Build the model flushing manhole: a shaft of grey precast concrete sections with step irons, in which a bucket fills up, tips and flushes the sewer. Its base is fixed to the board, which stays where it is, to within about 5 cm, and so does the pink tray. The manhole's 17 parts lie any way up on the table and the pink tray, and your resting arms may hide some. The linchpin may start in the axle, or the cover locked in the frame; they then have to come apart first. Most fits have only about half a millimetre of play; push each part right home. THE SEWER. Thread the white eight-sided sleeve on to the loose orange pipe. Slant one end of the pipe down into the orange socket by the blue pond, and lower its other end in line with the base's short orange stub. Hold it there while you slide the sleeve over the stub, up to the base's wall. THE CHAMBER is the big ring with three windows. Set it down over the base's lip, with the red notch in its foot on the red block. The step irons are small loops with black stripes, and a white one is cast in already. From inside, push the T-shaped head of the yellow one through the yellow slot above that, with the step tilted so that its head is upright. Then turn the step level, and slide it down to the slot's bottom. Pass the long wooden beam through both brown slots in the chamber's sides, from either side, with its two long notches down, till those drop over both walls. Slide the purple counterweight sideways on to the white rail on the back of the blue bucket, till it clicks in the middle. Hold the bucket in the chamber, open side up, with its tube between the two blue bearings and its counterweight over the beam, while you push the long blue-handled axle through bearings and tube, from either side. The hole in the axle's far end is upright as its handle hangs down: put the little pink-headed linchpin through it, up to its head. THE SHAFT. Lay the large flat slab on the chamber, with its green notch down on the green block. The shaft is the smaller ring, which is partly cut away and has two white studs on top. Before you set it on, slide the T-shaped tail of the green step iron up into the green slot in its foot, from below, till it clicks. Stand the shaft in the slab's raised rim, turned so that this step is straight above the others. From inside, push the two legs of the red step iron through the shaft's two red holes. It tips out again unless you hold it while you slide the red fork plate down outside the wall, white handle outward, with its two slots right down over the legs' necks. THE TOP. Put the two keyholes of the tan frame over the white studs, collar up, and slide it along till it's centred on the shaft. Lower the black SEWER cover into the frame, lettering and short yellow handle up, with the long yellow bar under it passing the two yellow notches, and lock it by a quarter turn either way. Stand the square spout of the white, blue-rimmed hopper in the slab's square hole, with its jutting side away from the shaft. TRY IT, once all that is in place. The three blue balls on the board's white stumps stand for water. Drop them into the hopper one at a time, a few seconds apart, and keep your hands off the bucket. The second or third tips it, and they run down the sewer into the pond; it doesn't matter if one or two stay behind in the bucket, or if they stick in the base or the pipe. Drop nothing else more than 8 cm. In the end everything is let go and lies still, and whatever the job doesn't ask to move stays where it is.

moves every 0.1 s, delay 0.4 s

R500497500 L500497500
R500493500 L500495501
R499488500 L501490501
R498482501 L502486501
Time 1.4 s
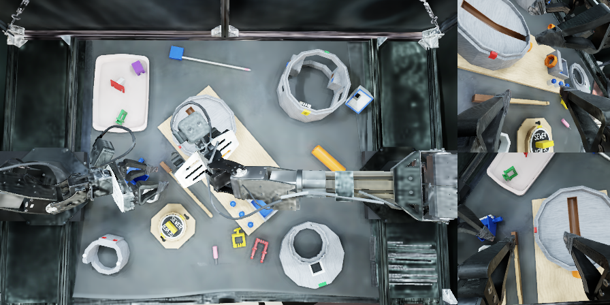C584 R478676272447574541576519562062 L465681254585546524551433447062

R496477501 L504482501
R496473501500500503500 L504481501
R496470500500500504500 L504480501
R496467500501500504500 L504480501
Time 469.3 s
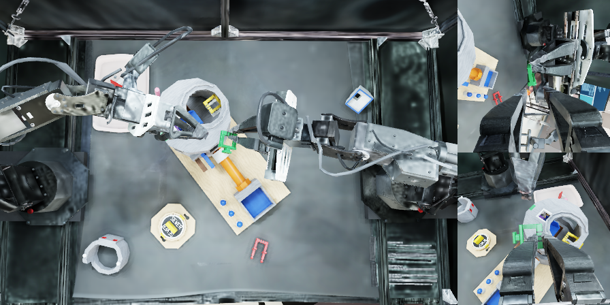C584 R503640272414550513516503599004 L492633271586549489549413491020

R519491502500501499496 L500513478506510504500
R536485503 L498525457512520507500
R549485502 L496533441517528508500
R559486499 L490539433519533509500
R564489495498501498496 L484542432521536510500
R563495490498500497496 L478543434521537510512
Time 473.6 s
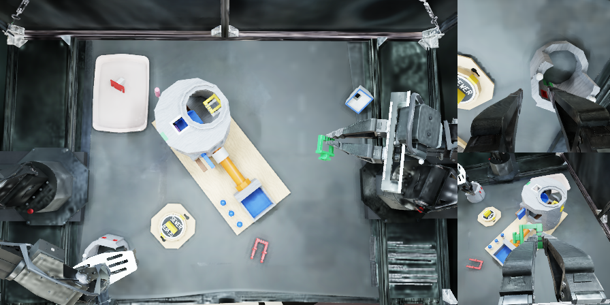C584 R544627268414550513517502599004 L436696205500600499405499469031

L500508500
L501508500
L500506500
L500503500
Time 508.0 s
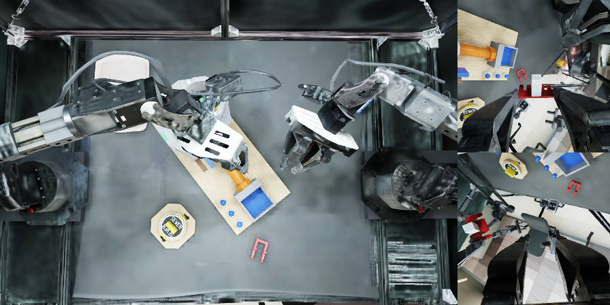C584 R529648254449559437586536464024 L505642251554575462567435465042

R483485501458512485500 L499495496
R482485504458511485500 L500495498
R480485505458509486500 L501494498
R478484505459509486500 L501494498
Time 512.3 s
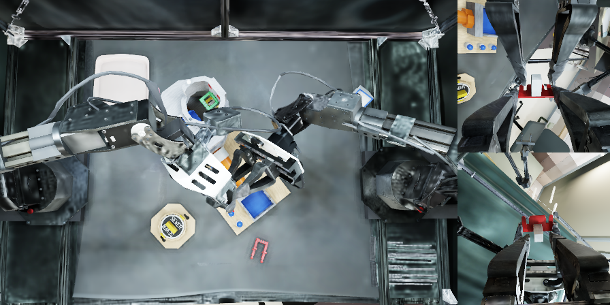C584 R502637244433490426558431457024 L501639240549573452563432462042

R500500500501500501475
R500500500500500501475
R500500500500500500488
R500500500500500500489
R500500500500500500490
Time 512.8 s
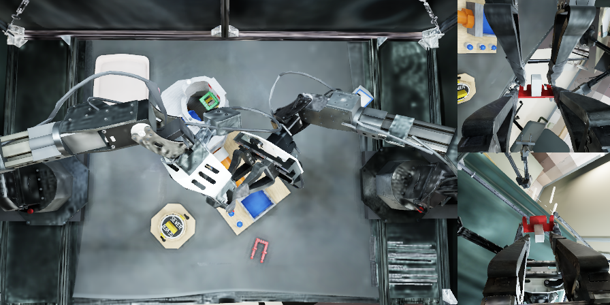C584 R502637245433490426558431457012 L501639240549573452563432462042

R500500500500500500490
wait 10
L500500500500500500516
L500500500500500500516
L500501500500500500514
hold
hold
hold
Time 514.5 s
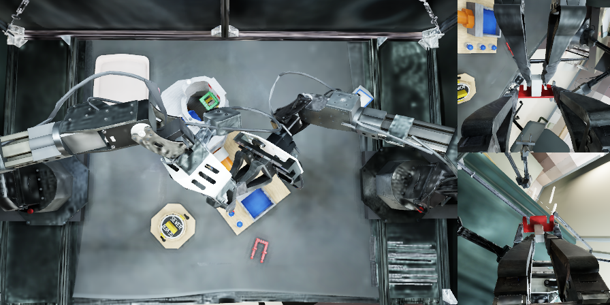C584 R502637245434490426558431457011 L501639240549573452563432462054

hold
L497496503
L495492506
L491485510
L489481515
L490482516
L492484514
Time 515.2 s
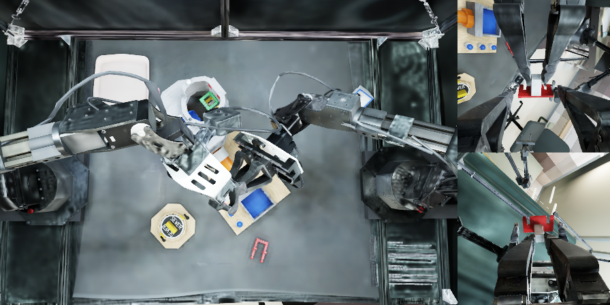C584 R502637245434490426558431457011 L500638240548573451563432461056

L495490508
L498495505
L500497504
L500498504
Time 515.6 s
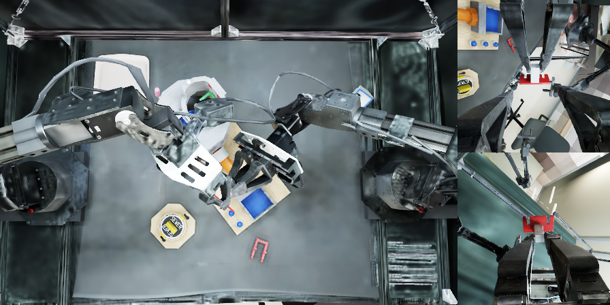C584 R502637245434490426558431457011 L496633244548573451563432461056

L500498504
L500499503
L500499502
hold
hold
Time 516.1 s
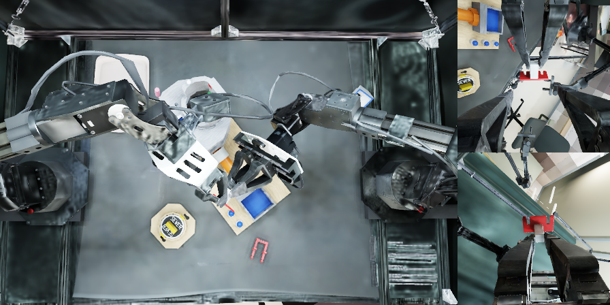C584 R502637245434490426558431457011 L496632244548573451563432461056

R501499511505500505490
R502499523509500510490
R508500546516500517490
R514501564522500522490
R523504574524500523490
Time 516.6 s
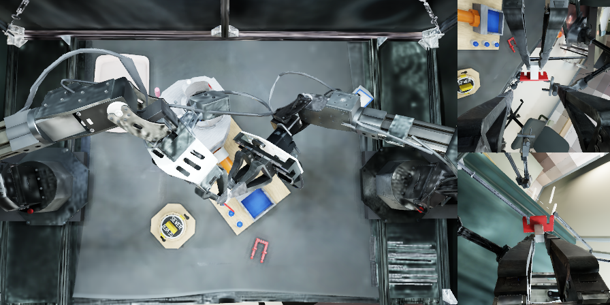C584 R502637244434490425560433456011 L496632245549573452563432461056

R530506575525499523490
R524509572522502519490
R516510569519505516490
R493511566514513510490
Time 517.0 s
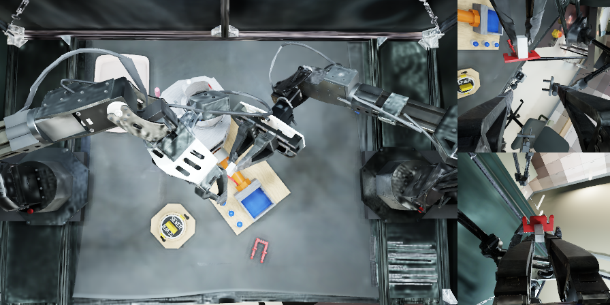C584 R506637263437492423574463444011 L496632245549573452563432461056

R474511565510518506490
R472512552506517503490
R479512539504513502490
R490511524502508502490
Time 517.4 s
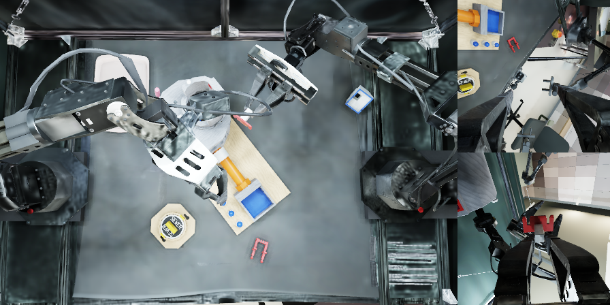C584 R511641288434497425575493434011 L496632245549573452563432461056

R497511513502505501490
R500505506 L505504498504506498500
R501501504 L509510496507513496500
R502500503 L517520492513523492500
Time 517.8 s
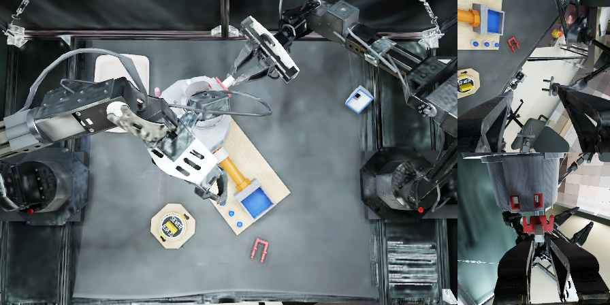C584 R502647302423499436564498423011 L496632245549573452563432461056

R502499502 L523528488517531490500
R502499502 L526533484519536489500
R502499502 L527535482519538488500
R502499501 L526536482518539487500
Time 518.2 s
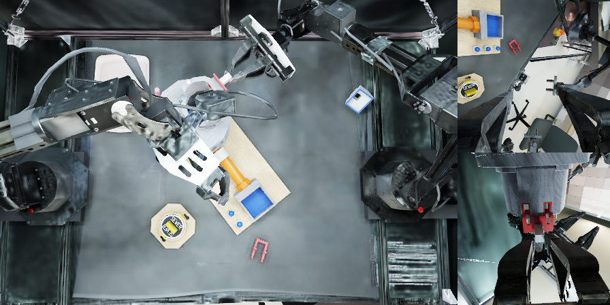C584 R502648303422499437563499422011 L498634245547574452553432448056

R502498500 L525538481517540487500
L524540480516540487500
R501497500 L523540479516540487500
R501497499 L522541478515540487500
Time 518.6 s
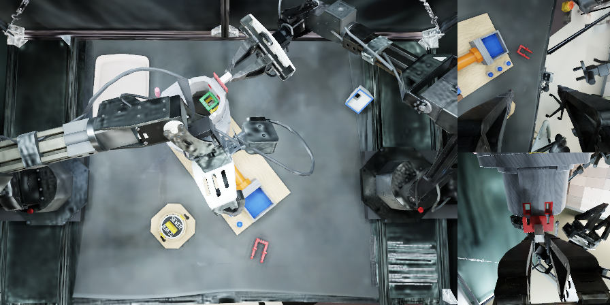C584 R502649303422500438562500422011 L508645241537579451511444418056

R501497499 L520541476514541487500
R500497500 L518543475513542488500
L517543474512542488500
L514544473511542488500
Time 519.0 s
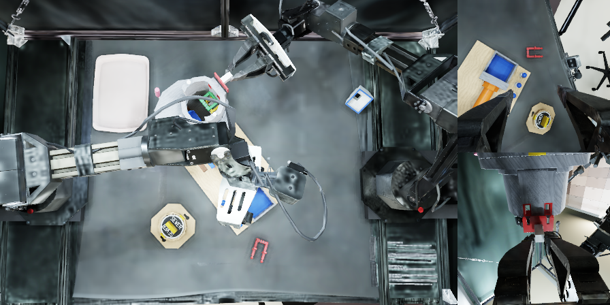C584 R502649303421499438562499421011 L516659235526583452459464416056

L513544472510542488500
L511545471509542488500
L509545471508542489500
L506545471507542490500
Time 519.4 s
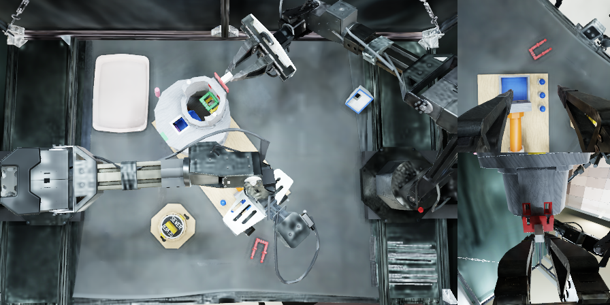C584 R502649303421499438562499421011 L523674228516588454417486445056

L505544471507541490500
L502535476505532492500
L500526480503525494500
L500513488501514497500
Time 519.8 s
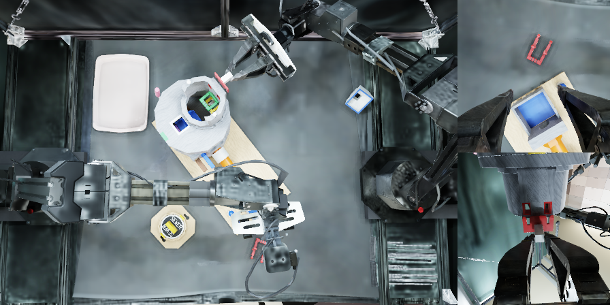C584 R502649303421499438562499421011 L527690219506591458400504495056

L500505493501506499500
L499501496
L499499496
L499499497
